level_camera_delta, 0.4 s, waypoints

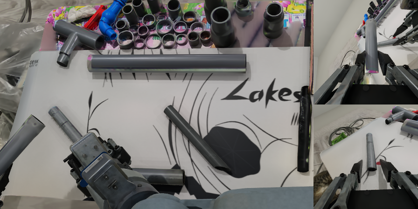R -283 680 194, -59 58 56, 74 11 66, 41. L -361 549 140, 13 55 83, 60 62 -51, 26. Camera 705, -20 91 36, 98 22 0

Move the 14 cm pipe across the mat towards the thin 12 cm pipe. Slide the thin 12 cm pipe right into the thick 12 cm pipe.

R497509503500500500459 L500500500500500500474
